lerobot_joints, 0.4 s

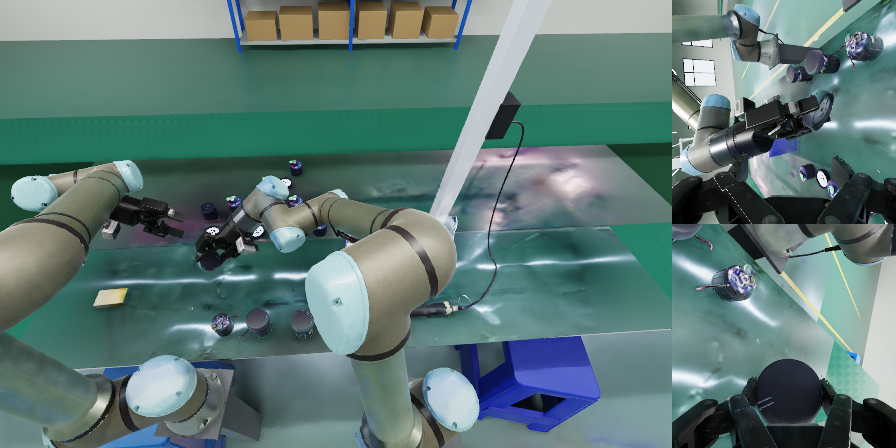R joints 124 -66 100 -134 -42 9, 331 319 188, -33 69 -65, -35 55 76, 66. L joints 114 -84 106 -68 -146 54, 381 376 276, -3 -91 -42, 8 41 -91, 87. Camera -120 -63 926, 63 2 -77, 4 -100 1
{"right_j1.pos": 123.8, "right_j2.pos": -66.2, "right_j3.pos": 100.3, "right_j4.pos": -134.3, "right_j5.pos": -41.9, "right_j6.pos": 8.9, "right_grip.pos": 75, "left_j1.pos": 113.7, "left_j2.pos": -83.9, "left_j3.pos": 105.5, "left_j4.pos": -68.4, "left_j5.pos": -145.8, "left_j6.pos": 54.0, "left_grip.pos": 100}

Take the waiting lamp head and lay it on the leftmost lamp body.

{"right_j1.pos": 129.0, "right_j2.pos": -61.8, "right_j3.pos": 93.8, "right_j4.pos": -110.3, "right_j5.pos": -48.3, "right_j6.pos": 35.1, "right_grip.pos": 55, "left_j1.pos": 113.7, "left_j2.pos": -83.9, "left_j3.pos": 105.5, "left_j4.pos": -68.4, "left_j5.pos": -145.8, "left_j6.pos": 54.0, "left_grip.pos": 100}
